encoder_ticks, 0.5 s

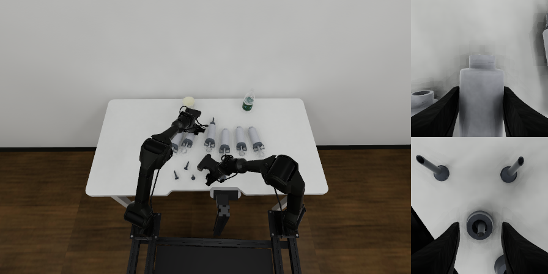R joints 56 112 -56 1 21 -1, 217 12 34, 15 27 -95, 81 -58 -4, 42. L joints -22 131 -98 4 42 -8, 475 106 39, 29 -9 -95, -32 -95 -1, 43. Camera -164 45 1079, 50 -1 -87, -1 -100 0
2687,3320,1414,2054,2282,2040,42,1802,3535,937,2096,2528,1961,43

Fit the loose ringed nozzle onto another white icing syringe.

2687,3284,1403,2053,2325,2041,0,1767,3373,1089,2120,2408,1992,31
